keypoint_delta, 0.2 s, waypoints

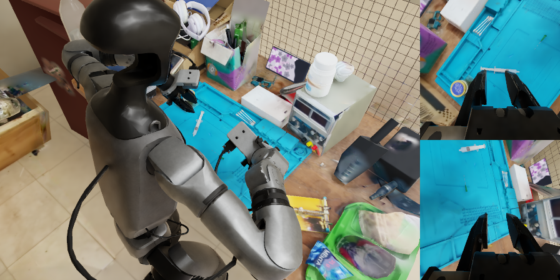R 109 600 492, -2 66 75, 73 -50 47, 32. L -51 614 674, 61 79 3, -15 15 -98, 31. Camera 688, 0 75 66, 100 0 0

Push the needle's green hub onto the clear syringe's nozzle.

R488509515504507490482505497 L512506492478514496491509502
